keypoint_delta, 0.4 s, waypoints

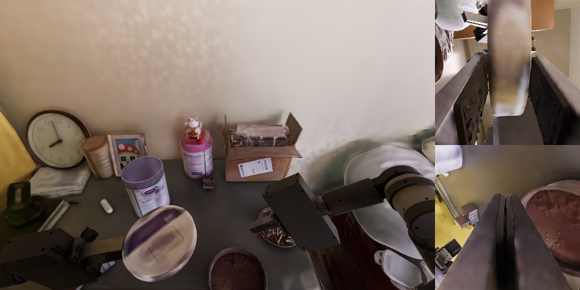R 99 433 277, -73 67 14, 58 71 -40, 0. L -189 375 193, 98 -12 16, -10 -99 -12, 24. Base. Camera 583, 0 56 83, 100 0 0

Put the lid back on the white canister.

R500500500 L426498595479550582470503573 B500500500
